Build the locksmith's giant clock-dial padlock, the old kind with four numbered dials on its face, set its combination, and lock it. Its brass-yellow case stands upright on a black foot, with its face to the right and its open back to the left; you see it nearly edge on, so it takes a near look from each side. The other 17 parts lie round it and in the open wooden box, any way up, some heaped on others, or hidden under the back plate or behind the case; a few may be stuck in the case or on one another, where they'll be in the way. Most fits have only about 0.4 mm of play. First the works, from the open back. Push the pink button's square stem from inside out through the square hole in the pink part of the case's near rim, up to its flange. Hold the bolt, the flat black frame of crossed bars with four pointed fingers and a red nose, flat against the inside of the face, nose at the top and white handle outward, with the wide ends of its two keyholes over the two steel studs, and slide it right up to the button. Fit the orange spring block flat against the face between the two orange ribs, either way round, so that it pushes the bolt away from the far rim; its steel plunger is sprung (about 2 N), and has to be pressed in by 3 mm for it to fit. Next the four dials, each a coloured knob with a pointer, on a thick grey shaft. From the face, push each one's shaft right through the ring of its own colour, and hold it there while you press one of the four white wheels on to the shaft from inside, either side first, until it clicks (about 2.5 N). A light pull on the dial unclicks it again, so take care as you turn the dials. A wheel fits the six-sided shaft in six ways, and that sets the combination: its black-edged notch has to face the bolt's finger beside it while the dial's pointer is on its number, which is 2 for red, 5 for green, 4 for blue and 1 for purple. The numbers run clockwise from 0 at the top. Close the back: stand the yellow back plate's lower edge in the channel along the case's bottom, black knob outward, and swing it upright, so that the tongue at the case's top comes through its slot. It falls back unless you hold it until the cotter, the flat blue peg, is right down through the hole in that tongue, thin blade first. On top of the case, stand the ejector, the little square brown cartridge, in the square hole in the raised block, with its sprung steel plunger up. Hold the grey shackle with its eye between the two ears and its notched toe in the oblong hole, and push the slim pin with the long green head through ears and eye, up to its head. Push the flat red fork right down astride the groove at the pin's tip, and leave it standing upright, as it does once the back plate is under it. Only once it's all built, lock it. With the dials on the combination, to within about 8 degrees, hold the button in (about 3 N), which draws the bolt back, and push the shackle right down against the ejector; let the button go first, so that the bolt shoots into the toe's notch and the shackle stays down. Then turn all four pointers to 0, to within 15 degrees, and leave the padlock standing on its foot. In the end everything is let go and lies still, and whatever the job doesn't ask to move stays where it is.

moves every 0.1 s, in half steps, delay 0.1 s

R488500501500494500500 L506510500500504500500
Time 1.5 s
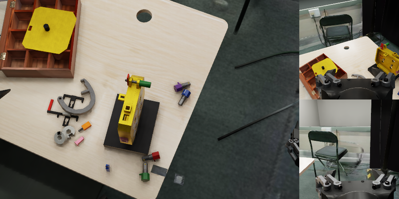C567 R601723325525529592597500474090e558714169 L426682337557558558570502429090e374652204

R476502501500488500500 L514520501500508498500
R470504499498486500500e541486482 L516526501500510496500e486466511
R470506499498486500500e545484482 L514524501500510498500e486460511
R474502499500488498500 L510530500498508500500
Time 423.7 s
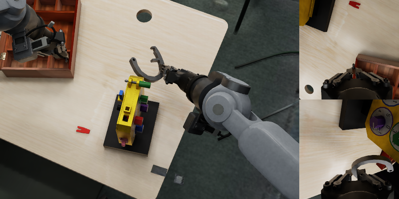C567 R509736370457563565416446496013e598680252 L446735375522597514405525482008e394605302

R502476498499510516490 L509490472490488492492
R500478496497510516490 L511490471490488492492
R500482498498508510490 L507494478492492494492
R500480498498506510490 L509492480492492494492
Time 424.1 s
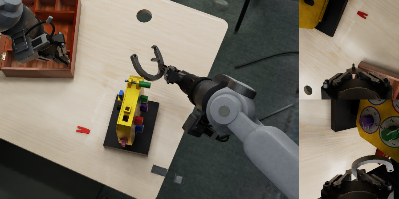C567 R509734369455560566422438503013e600681250 L448734370526596509408528472008e393604301

R498476496499508516490 L509492474490490492492
R502476498499510518490 L511490471490490492492
R500476496497510516490 L511490471490490492492
R500480498498506510490 L509492480492492494492
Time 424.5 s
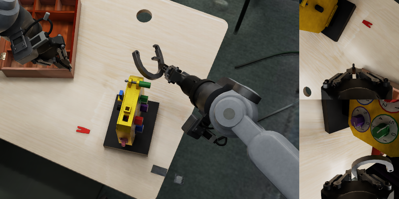C567 R509731368453557567428431509013e600683247 L450732365530595505412530464008e391604299

R500478498499506512490 L507492478492492492492
R502478498499508516490 L511490473490492490492
R502474498499508518490 L513490471488490491492
R500476496499508518490 L513488473488490493492
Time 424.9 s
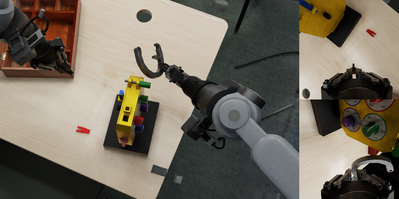C567 R509728367451554568436425514013e601685245 L452730361536593500416532455008e389605297

R500480498499506512490 L507492482492494494492
R500480498499506512490 L509492482492494494492
R502476498499508514490 L511490475488492491492
R502476496499510518490 L515488473485492489492e481518487
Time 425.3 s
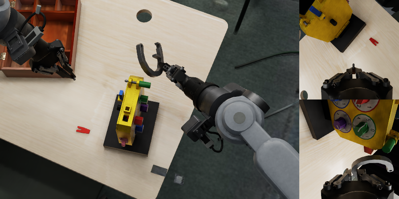C567 R509726366449551570444419518013e601687242 L454728357541591496421533448008e388605295

R500474494499508518490 L511490473488490491492e477522485
R500480498501506512490e506500492 L509492488494494494492
R502480500501506512490 L511490483492496492492
R500478496499506514490 L515488477488494491492
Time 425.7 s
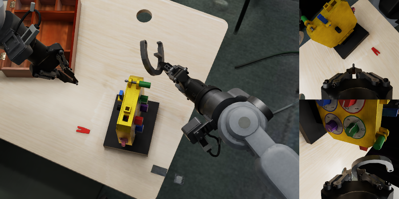C567 R508723365448546572454414522013e601689239 L457726352547588491426533441008e385608293

R502476494497508518490 L513488477488490491492e479526485
R502474496499508518490 L513488477488490491492e475532481
R502482498500504510490 L513490485492496492492
R500482498501504512490 L513488487492496492492
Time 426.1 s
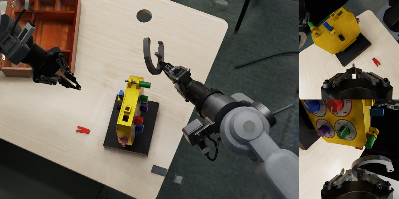C567 R508720363447542573464410526013e601691236 L459724348553584487432532434008e382612291

R502476496499508516490 L515486483490494490492e485524487
R502476494499508518490 L515486479487492489492e479532483
R500472494499508520490 L519484479487492487492
R502474494499508520490 L519486481487492489492
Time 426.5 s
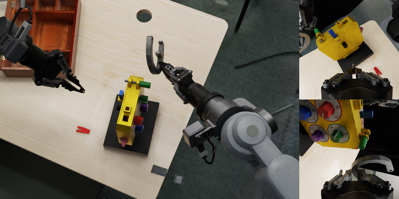C567 R508717362445537575478407529013e601693232 L463721344560578482439531427008e379616289

R502474494501506518490 L519486481485492489492
R504474494501508518490 L517486479485492489492e485528487
R504474494499508520490 L515488479487492489492e481534481
R499460482501508528490 L529478477481488483492
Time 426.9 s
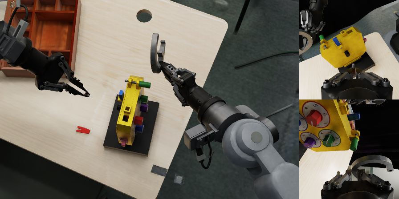C567 R508714360445531577490405531013e600696228 L466719340567572479445528421008e378618287

R501448476504508534490 L541470470475486479492
R499456474497502518490 L531478477479490483492e492520492
R501466480492496500490 L521486483487494489492e492520492
R501458486492494494490 L518488491490494490492
